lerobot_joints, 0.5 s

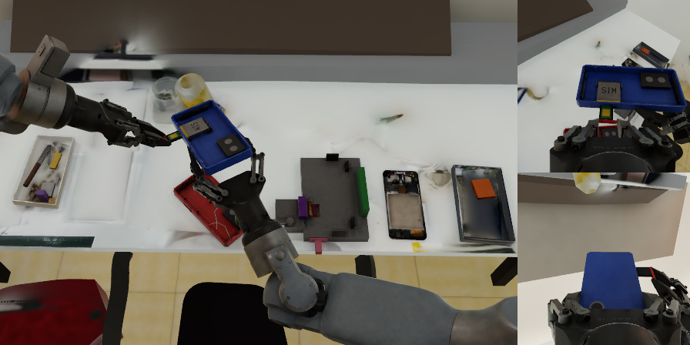R joints -4 69 -67 77 -134 -36 -43, 649 98 241, 84 46 27, -47 88 -3, 84. L joints -32 -46 75 -54 -71 27 62, 654 184 233, 18 -71 -68, -83 -48 28, 27. Camera 113 15 965, 54 0 -84, 1 -100 0
{"right_j1.pos": -4.0, "right_j2.pos": 69.4, "right_j3.pos": -67.5, "right_j4.pos": 76.9, "right_j5.pos": -133.6, "right_j6.pos": -35.7, "right_j7.pos": -43.2, "right_grip.pos": 81, "left_j1.pos": -32.0, "left_j2.pos": -46.4, "left_j3.pos": 75.4, "left_j4.pos": -53.9, "left_j5.pos": -71.4, "left_j6.pos": 27.3, "left_j7.pos": 61.6, "left_grip.pos": 26}

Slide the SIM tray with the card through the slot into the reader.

{"right_j1.pos": -4.1, "right_j2.pos": 69.5, "right_j3.pos": -67.5, "right_j4.pos": 76.9, "right_j5.pos": -133.6, "right_j6.pos": -35.7, "right_j7.pos": -43.2, "right_grip.pos": 41, "left_j1.pos": -32.0, "left_j2.pos": -48.0, "left_j3.pos": 75.5, "left_j4.pos": -53.0, "left_j5.pos": -71.6, "left_j6.pos": 28.2, "left_j7.pos": 61.3, "left_grip.pos": 0}
